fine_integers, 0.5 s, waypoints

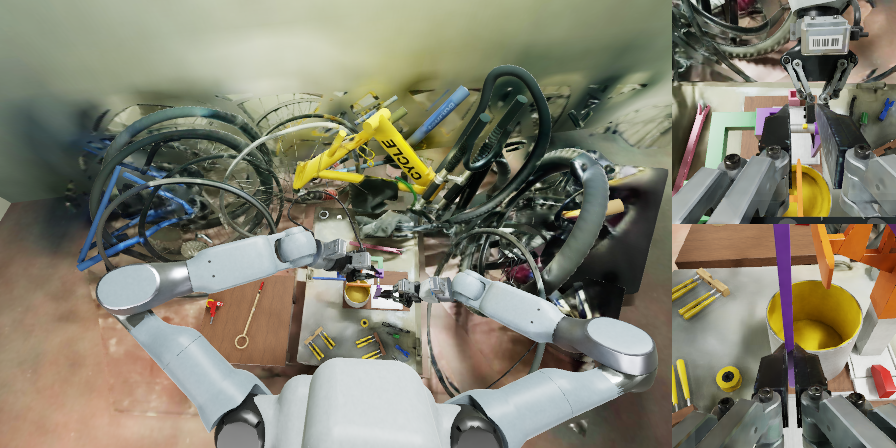R 351 -86 127, 2 84 -54, 100 -1 2, 5. L 377 -64 279, 2 -74 -68, -100 0 -2, 17. Camera 79 34 1187, 46 3 -89, 5 -100 -1
35146,-8625,12693,-16262,-16219,-9081,478,37687,-6355,27895,17313,-17448,7820,1684

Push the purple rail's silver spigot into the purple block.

36395,-8623,12783,-16249,-16234,-9075,0,37712,-6333,27901,17301,-17434,7823,1694
